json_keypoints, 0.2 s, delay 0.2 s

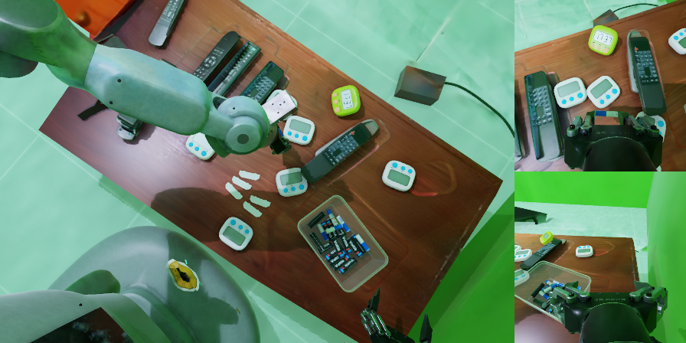R 420 -320 146, 78 24 -58, 28 -96 -3, 103. L 513 104 72, 35 -8 -93, -24 -97 -1, 43. Camera 282 -40 1012, 13 13 -98, 70 -71 0
{"right": {"points": [326.2, -349.3, 215.3, 403.0, -261.1, 147.9, 437.1, -379.7, 144.6]}, "left": {"points": [471.7, 112.7, 184.6, 506.0, 73.1, 72.2, 520.9, 134.1, 72.8]}}

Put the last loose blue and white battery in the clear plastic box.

{"left": {"points": [462.9, 86.2, 196.5, 501.9, 65.2, 84.6, 506.8, 84.6, 84.5]}}
